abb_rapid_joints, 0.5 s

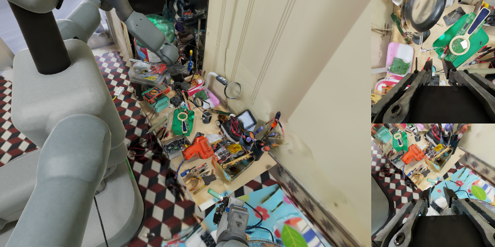R joints 4 -23 -68 112 51 -8 -40, 305 -406 256, 42 44 -80, 72 -69 0, 32. L joints -42 -41 116 -92 -59 15 24, 486 234 146, 17 -30 -94, -96 -25 -10, 23. Camera 92 -487 955, 30 54 -79, 88 -47 1
T_ROB_R: MoveAbsJ [4.4,-22.7,-67.7,112.1,50.9,-8.5,-39.7], vmax, fine, tool0;
T_ROB_R: g_MoveTo 32.4;
T_ROB_L: MoveAbsJ [-42.1,-41.4,116.0,-92.2,-59.1,14.9,23.8], vmax, fine, tool0;
T_ROB_L: g_MoveTo 23.1;

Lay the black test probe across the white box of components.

T_ROB_R: g_MoveTo 34.0;
T_ROB_L: MoveAbsJ [-36.4,-45.5,115.0,-75.9,-56.4,7.3,31.3], vmax, fine, tool0;
T_ROB_L: g_MoveTo 22.2;
